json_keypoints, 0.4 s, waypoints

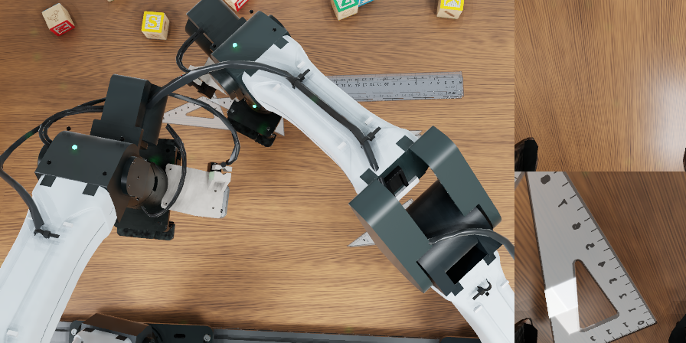R 340 80 18, 1 0 -100, 90 -44 1, 74. L 208 211 85, 1 0 -100, -100 6 -1, 75. Camera 139 2 851, 13 11 -99, 3 -99 -11
{"right": {"points": [338.6, 79.8, 138.1, 298.0, 100.4, 17.6, 382.0, 59.2, 18.6]}, "left": {"points": [207.7, 211.9, 205.5, 161.2, 214.3, 85.2, 255.6, 208.3, 85.8]}}

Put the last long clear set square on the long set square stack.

{"right": {"points": [335.9, 76.9, 130.4, 296.6, 94.2, 10.2, 375.5, 57.4, 10.6]}, "left": {"points": [207.8, 211.8, 205.5, 161.1, 214.2, 85.2, 255.9, 208.2, 85.8]}}
